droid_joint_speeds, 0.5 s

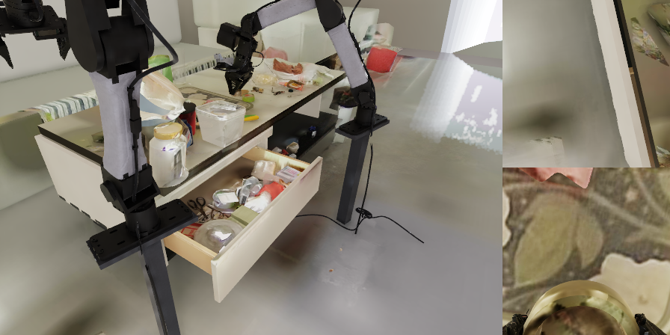R joints 33 121 99 -52 3 10, 403 -152 73, 27 10 -96, 37 -93 0, 45. L joints 13 78 100 -84 5 10, 278 451 304, 48 2 -88, 3 -100 -1, 94. Camera -516 546 458, 65 -55 -53, -65 -76 0

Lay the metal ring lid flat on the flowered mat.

[-0.01, 0.14, -0.09, 0.11, -0.09, -0.04, 0.64, 0.00, 0.00, 0.00, 0.00, 0.00, 0.00, 0.00]
